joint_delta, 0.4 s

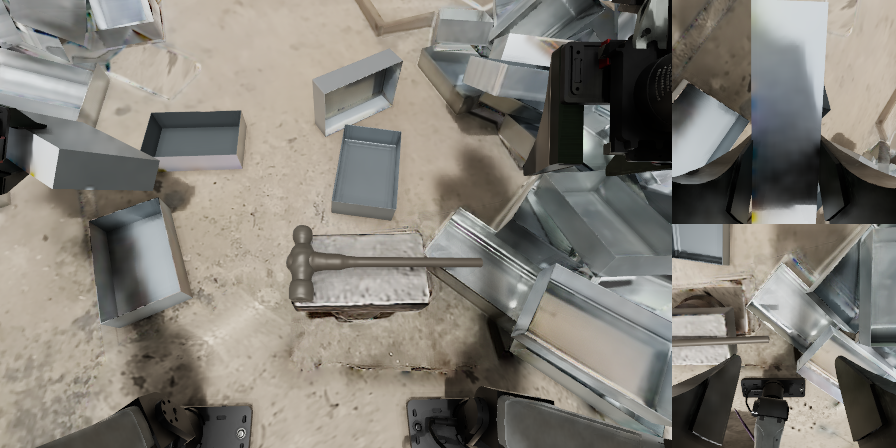R joints -11 85 109 -87 -4 -9, 273 -266 302, 45 -1 -89, -2 -100 0, 87. L joints 34 84 78 -37 10 -45, 359 397 238, 70 26 -67, 71 -35 61, 50. Camera 78 1 559, 44 -3 -90, -2 -100 2

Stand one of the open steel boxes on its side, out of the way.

L445665741297241418461
